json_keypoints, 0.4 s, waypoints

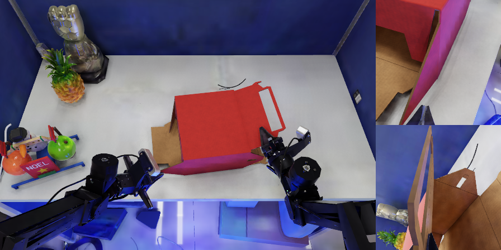R 396 -247 143, 96 26 -9, 3 -42 -91, 3. L 311 55 75, 36 -79 -50, -91 -42 1, 0. Camera 4 -4 846, 52 -4 -85, -7 -100 0
{"right": {"points": [281.0, -278.5, 153.7, 396.1, -242.8, 153.5, 396.8, -252.2, 133.0]}, "left": {"points": [267.8, 149.5, 134.7, 301.8, 50.5, 75.2, 319.9, 58.9, 74.9]}}

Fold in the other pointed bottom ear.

{"right": {"points": [281.1, -279.7, 153.7, 396.7, -246.2, 153.2, 397.3, -254.5, 135.0]}, "left": {"points": [269.6, 145.7, 115.5, 304.0, 47.0, 55.7, 322.2, 55.5, 55.5]}}
